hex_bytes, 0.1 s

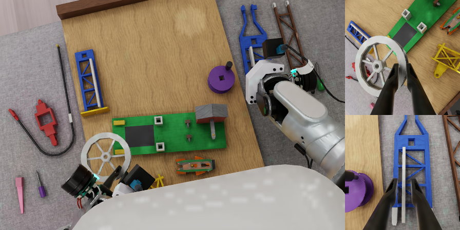R 180 735 245, -8 79 61, 99 1 12, 17. L -90 647 27, 9 81 58, 72 35 -60, 9. Camera 781, 0 98 20, 100 0 0

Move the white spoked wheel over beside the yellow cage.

8008008008008008009077BB8327FB80E7E97E8FFF
